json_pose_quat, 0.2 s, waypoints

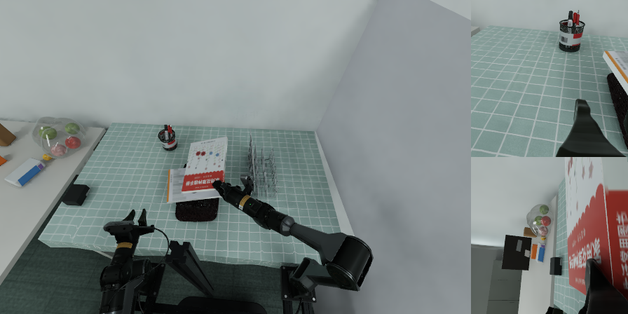R 271 25 241, 61 76 -21, 5 -30 -95, 15. L 178 317 170, 96 11 -24, 11 -99 -1, 33. Camera -113 -39 904, 62 0 -79, 3 -100 3
{"right": {"position": [0.271, 0.025, 0.241], "rotation": [0.565, -0.759, 0.170, -0.276], "gripper": 0.015}, "left": {"position": [0.178, 0.317, 0.170], "rotation": [0.037, -0.787, -0.040, -0.615], "gripper": 0.033}}

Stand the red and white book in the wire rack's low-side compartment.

{"right": {"position": [0.282, -0.018, 0.272], "rotation": [0.472, -0.801, 0.160, -0.332], "gripper": 0.000}, "left": {"rotation": [0.038, -0.787, -0.040, -0.615], "gripper": 0.034}}
